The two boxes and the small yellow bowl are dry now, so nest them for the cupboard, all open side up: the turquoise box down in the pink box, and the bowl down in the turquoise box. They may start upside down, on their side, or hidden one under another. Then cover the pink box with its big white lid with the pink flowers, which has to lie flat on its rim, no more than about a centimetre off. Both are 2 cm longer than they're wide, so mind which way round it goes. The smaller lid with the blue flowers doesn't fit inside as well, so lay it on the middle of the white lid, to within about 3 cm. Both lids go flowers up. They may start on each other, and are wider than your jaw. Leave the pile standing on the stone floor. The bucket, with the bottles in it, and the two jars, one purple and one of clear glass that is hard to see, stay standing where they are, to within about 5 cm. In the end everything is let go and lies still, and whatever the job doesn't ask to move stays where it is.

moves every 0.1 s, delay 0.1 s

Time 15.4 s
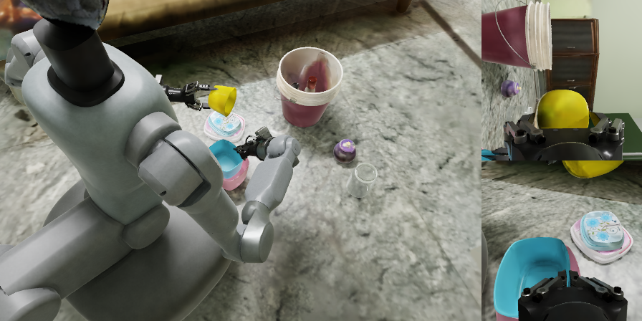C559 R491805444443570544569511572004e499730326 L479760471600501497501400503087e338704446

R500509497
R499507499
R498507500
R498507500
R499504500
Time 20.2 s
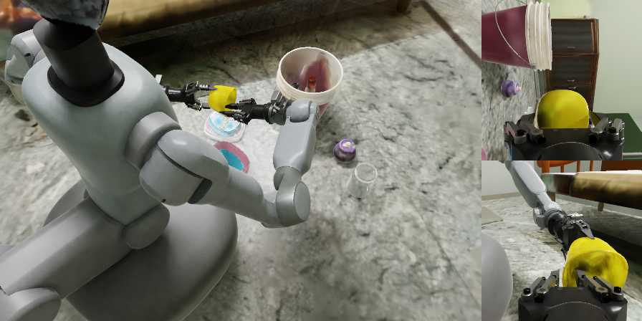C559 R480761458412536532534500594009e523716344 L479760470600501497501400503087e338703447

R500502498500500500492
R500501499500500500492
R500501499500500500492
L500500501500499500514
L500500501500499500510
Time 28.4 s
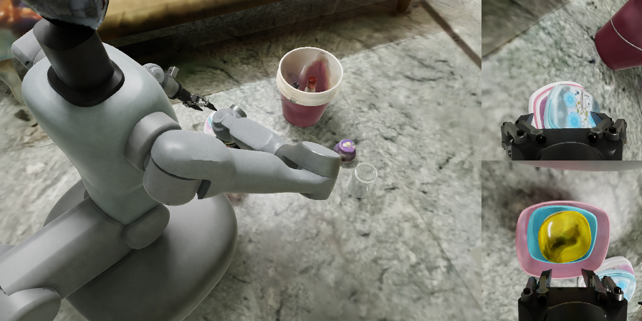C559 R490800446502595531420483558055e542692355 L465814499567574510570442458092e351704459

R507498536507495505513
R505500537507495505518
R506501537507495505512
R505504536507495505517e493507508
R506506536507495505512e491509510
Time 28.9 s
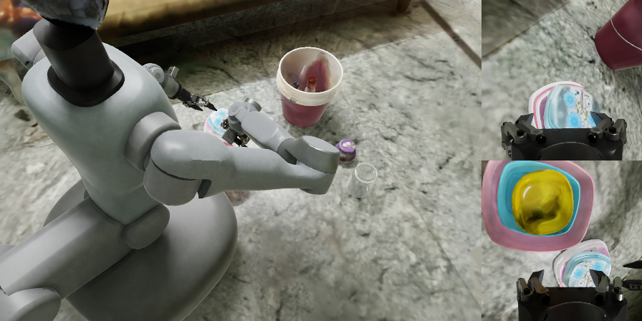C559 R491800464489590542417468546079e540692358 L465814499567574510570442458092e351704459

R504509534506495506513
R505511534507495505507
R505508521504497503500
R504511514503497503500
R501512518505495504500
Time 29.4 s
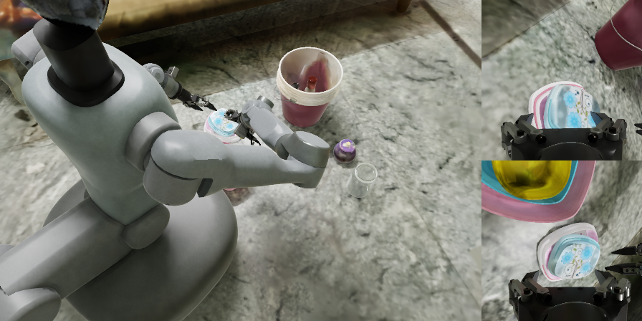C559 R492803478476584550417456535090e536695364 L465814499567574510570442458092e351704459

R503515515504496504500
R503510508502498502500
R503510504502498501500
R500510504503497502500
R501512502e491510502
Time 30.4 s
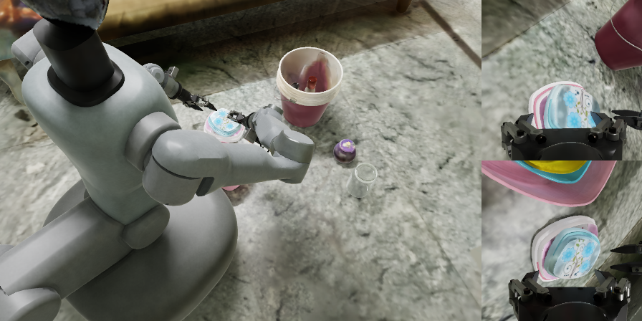C559 R492812484466577554418447524090e529701369 L465814499567574510570442458092e351704459

R500505501
R501503500
hold
hold
hold
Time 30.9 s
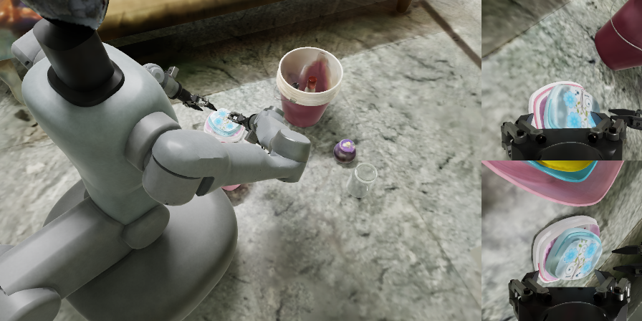C559 R493813485465576555418447522090e526702371 L465814499567574510570442458092e352705459

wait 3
R498513500 L502513501500501499500
R497525501 L504526503500503499500
R496527500 L502529501
R498520502 L500522501
R498512504 L503514499
R495508504 L506508496
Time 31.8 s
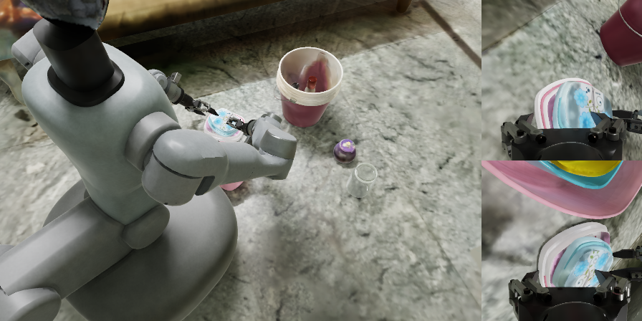C559 R491824485465576555418446522090e519706375 L467825499568573508568441457092e358709458

R492503506 L509503495
R489500506 L510501494
R490500506 L511501494
R490500505 L511500494
R491499504 L508500493
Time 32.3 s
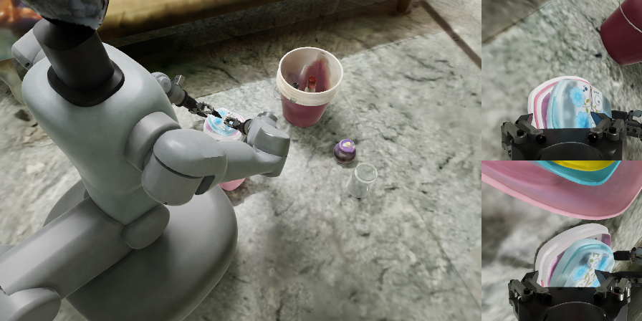C559 R488825487466576555418447522091e516707377 L470825498567573509569442457092e360711458

R491499502 L507500492
R491499501 L506499491
R491498501 L506499491
R491478496500501502500 L507480488498503499500
R492459492500503502500 L508460484498505499500
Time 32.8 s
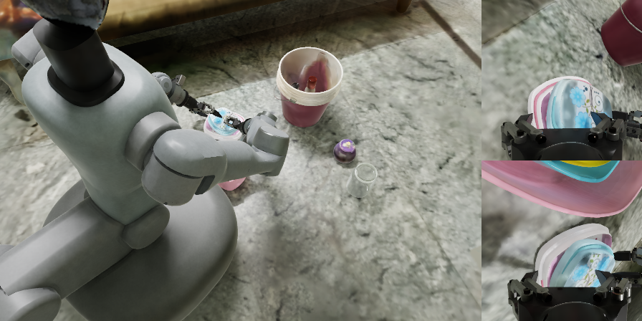C559 R488824487467577554418448523092e517707375 L470825498567574508569442457092e360710458

R492443487501507503500e541492451 L511446483500508498500
R492442480502510503500e534496443 L513444477500511498500
R491442473502511504500 L512446471500512499500
R492441472502511503500 L513446469500513498500
R492451472502510502500 L513454469499512498500
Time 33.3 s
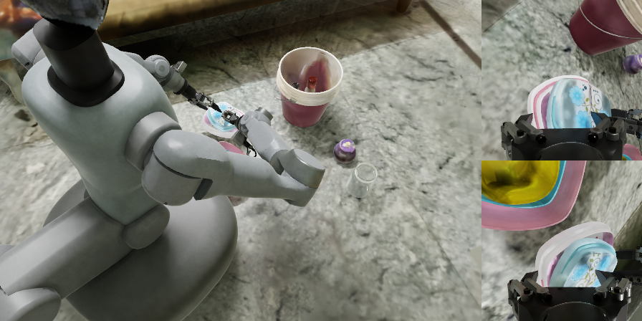C559 R489802476477578558423448538092e534703353 L472802488566575497562443446092e350699463

R490461473502508502500 L511464470499510498500
R489472471502506502500 L510474467499509498500e497484510
R490477471502506502500 L508480464499508498500e499485511
R490486469501505502500e500502466 L506490460499508499500
R491492469502504502500e498502466 L505498458499507499500
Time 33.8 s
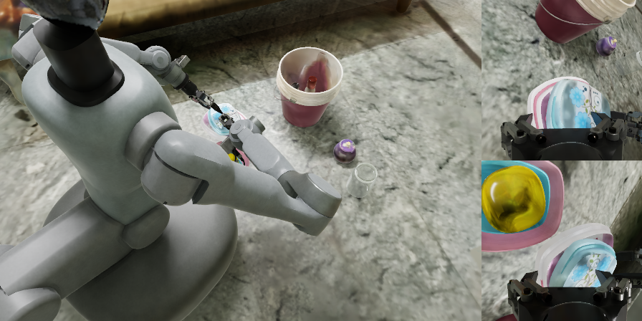C559 R488789458486577562430448550092e539700333 L475788474566574487552443436092e347692467

R493497469502503501500 L505502457499506499500
R494500469501503501500 L504504455498505499500
R493501468501503501500 L504504455497505499500e504502501
R493500469501503501500 L505503457498505499500e505502502
R493497482 L504500469498504499500
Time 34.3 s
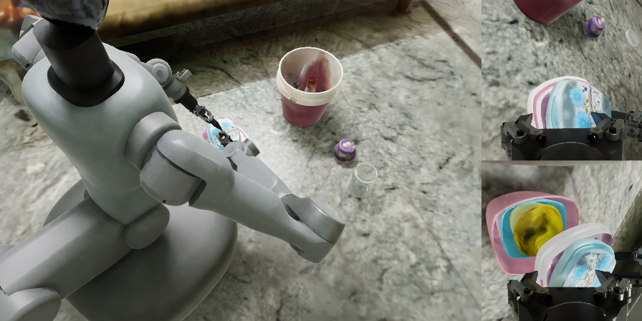C559 R488791440491577563434448555093e539699319 L475792457564574482547443433092e348693467

R495499487502501501500 L505501474498503499500
R496500489 L506504475499503499500
R495503486501501501500 L505506473498504499500
R495500491e495502488 L504504477498503499500e506502502
R494498494502501502500e495502490 L503503480498502499500e506500503
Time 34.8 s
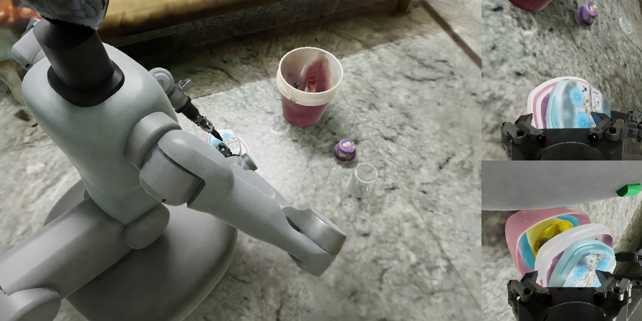C559 R488795431493577563436448557093e538698312 L477794449564574480544443431092e350695466

R496496498 L503501483
R498495500 L504500485
R497496500 L504500485498502499500
R496496499501500500500 L503501485498503499500
R495496499 L503501484
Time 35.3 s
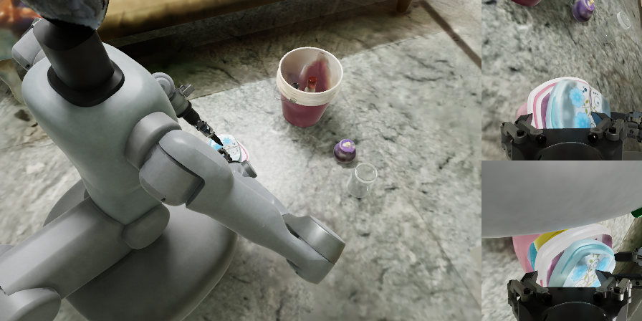C559 R488796428494577563437448558093e537698309 L477796446564574478543443430092e351695467

R495496500 L503500486
R495495503 L503499488e504499503
R495494505 L502498490e503498503
R495493506 L502497492
R495493506 L502497492
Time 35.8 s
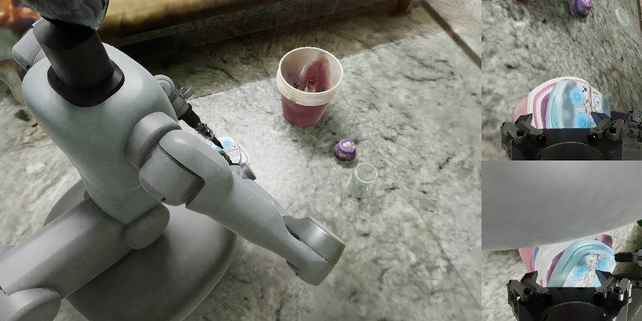C559 R488797426494578563437448558093e536698308 L478797444564574478542443430092e353696468

R495493506 L502497492
R495493506 L502497492
R495493506 L502497492
R495493506 L502497492
R495493506 L502497492
R495493506 L502497492
R495493506 L502497492
R495493506 L502497492
R495493506 L502497492
R495501506503501501500 L503505492499502499500
R495509505503503501500 L503513492499504499500
R496506501 L501509495498503500500
R498498499 L498501500
R501498495 L496499501
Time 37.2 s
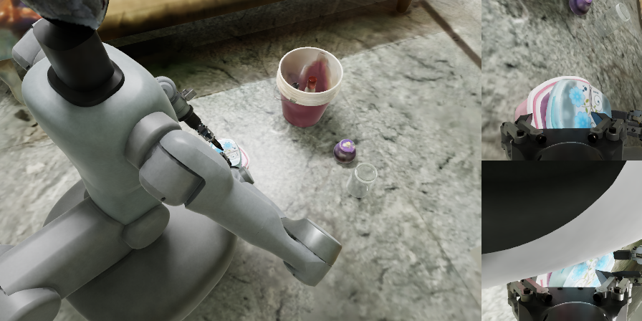C559 R489799426496576565439447559093e535699308 L478800444563574476540442429092e354697468

R503498492 L494500505
R504497492 L494499508
R504496492 L494498510
R506477493 L488476506e487477509
R510459492 L481456504e476463510
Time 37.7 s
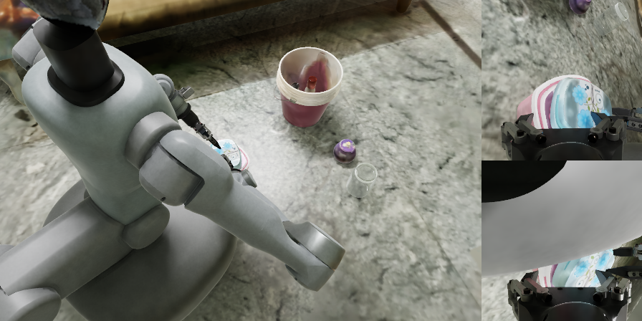C559 R490797423495576565439446558092e536696304 L475798445563573474540441430092e352694469

R515455496500500500504 L480461500501500499505
R516462498 L484475494501501499505
R514468499 L484485493
R510480499e500490488 L490491497
R513472498e500485485 L484485496
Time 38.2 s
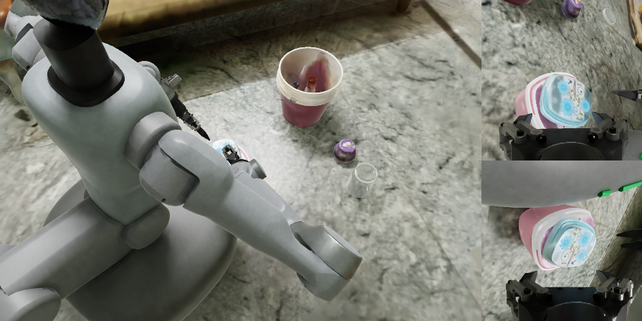C559 R495779421494576565439446558095e540684297 L466783444563573474539441429095e342679471

R518459497 L476476495
R515468501 L484483497
R507488501 L497494498
hold
L499500502
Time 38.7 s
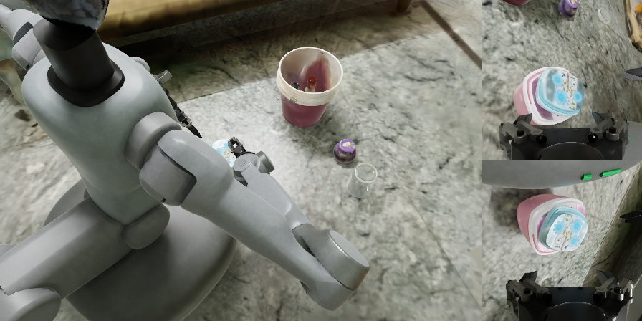C559 R500769420495576565439446558095e541678293 L460777442563573474539441429095e338672471

L499500502
L499501503
L499501503
L499501502
hold
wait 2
